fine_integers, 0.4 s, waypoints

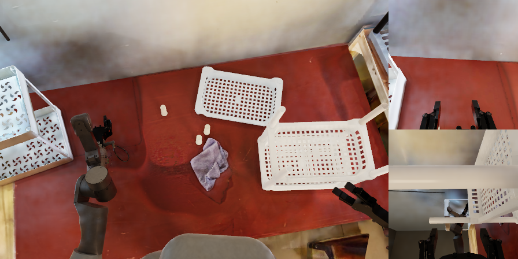R 215 -367 226, 64 76 0, 0 0 -100, 69. L 475 319 84, 86 19 -47, 23 -97 2, 50. Camera 106 21 1084, 31 -1 -95, -4 -100 0
21494,-36669,22569,-14993,5490,-5459,6908,47472,31904,8402,-25955,-3137,-15587,4976

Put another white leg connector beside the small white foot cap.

21506,-36683,22556,-14992,5485,-5475,6966,44907,35524,7439,-25453,-4469,-14610,5004
